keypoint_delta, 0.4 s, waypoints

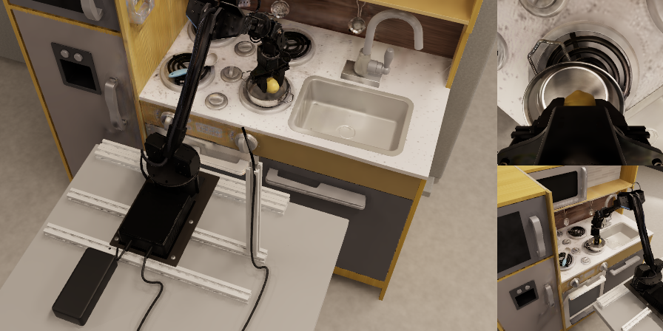R 48 1068 1054, 0 100 1, 87 0 50, 31. Camera 1186, 0 79 61, 100 0 0

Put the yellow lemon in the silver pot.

R499508501529500515475500484
